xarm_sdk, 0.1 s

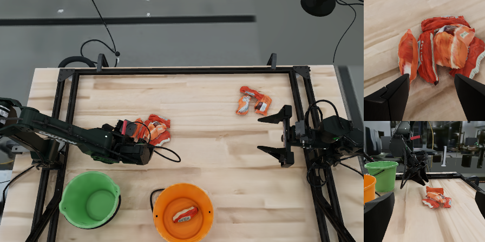R 24 -217 205, 10 99 1, 99 -10 3, 80. L 64 173 77, 56 -25 -79, -44 -90 -3, 43. Camera -288 21 1040, 39 0 -92, -1 -100 0
right.set_servo_cartesian([23.7, -216.7, 204.7, 61.4, -88.3, -157.3])
right.set_gripper_position(850)
left.set_servo_cartesian([64.5, 172.9, 77.2, -178.2, -38.2, -27.3])
left.set_gripper_position(453)

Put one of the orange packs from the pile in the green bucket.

right.set_servo_cartesian([23.8, -216.6, 204.5, 62.3, -88.4, -158.3])
left.set_servo_cartesian([69.8, 176.0, 72.2, -178.3, -38.7, -26.6])
left.set_gripper_position(457)
